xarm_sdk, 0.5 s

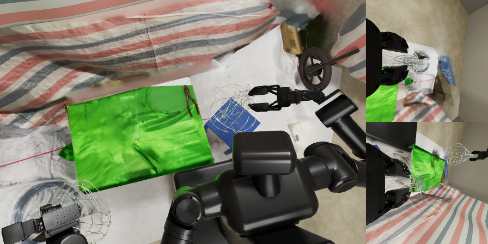R 331 -145 270, 28 82 -50, 94 -12 33, 34. L 39 723 346, -8 60 -79, 99 14 1, 41. Camera 78 220 1216, 23 -6 -97, -24 -97 0
right.set_servo_cartesian([331.3, -145.0, 269.9, 146.5, -53.2, 110.5])
right.set_gripper_position(349)
left.set_servo_cartesian([39.5, 722.7, 345.6, 179.0, -37.5, 98.7])
left.set_gripper_position(425)

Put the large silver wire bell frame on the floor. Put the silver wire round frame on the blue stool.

right.set_servo_cartesian([321.2, -192.9, 257.2, 146.6, -53.0, 99.7])
right.set_gripper_position(188)
left.set_servo_cartesian([-59.9, 712.1, 343.3, 180.1, -37.6, 116.8])
left.set_gripper_position(0)
